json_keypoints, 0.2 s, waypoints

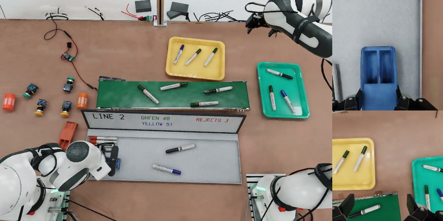R 636 -425 336, 13 0 -99, -16 -99 -2, 89. L 130 269 38, 1 0 -100, -100 7 -1, 52. Camera 7 3 1092, 34 -3 -94, -1 -100 3
{"right": {"points": [621.2, -425.7, 455.2, 645.0, -371.7, 337.5, 627.5, -478.9, 334.8]}, "left": {"points": [128.5, 268.4, 157.9, 93.6, 271.4, 37.5, 165.8, 266.1, 38.2]}}

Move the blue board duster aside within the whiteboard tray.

{"right": {"points": [638.1, -347.2, 396.2, 672.5, -316.3, 280.3, 655.8, -382.9, 277.9]}, "left": {"points": [128.7, 260.4, 149.4, 111.4, 260.4, 29.5, 143.8, 258.9, 29.2]}}
